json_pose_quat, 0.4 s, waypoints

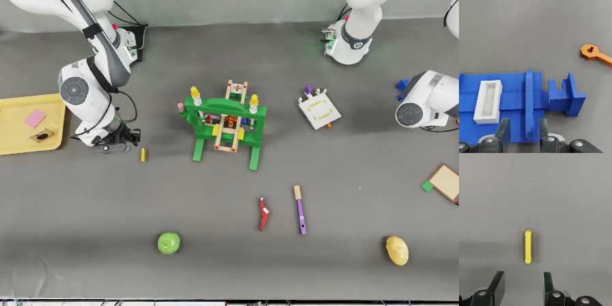R 474 -359 146, 1 0 -100, 5 -100 0, 37. L 335 765 48, -35 62 -70, 87 49 0, 28. Camera 827 39 1061, -32 -4 -95, 0 100 -4
{"right": {"position": [0.474, -0.359, 0.146], "rotation": [0.001, -1.000, -0.025, -0.004], "gripper": 0.037}, "left": {"position": [0.335, 0.765, 0.048], "rotation": [0.334, -0.464, -0.797, -0.195], "gripper": 0.028}}

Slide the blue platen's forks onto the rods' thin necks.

{"right": {"rotation": [0.001, -1.000, -0.026, -0.004], "gripper": 0.038}, "left": {"position": [0.330, 0.781, 0.027], "rotation": [0.335, -0.458, -0.800, -0.193]}}
